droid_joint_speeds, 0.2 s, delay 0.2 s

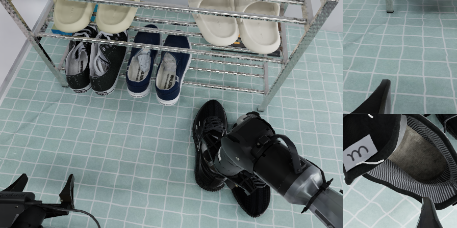R joints 44 99 -77 -1 69 91, 247 -64 126, 3 2 -100, -71 -71 -3, 44. L joints 2 0 1 10 27 -9, 170 330 113, 91 13 -40, 13 -99 -4, 100. Camera 83 28 690, 46 6 -89, 14 -99 0

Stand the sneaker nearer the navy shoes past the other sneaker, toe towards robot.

[-0.04, -0.01, 0.01, 0.06, -0.01, -2.00, 0.55, 0.00, 0.00, 0.00, 0.00, 0.00, 0.00, 0.00]
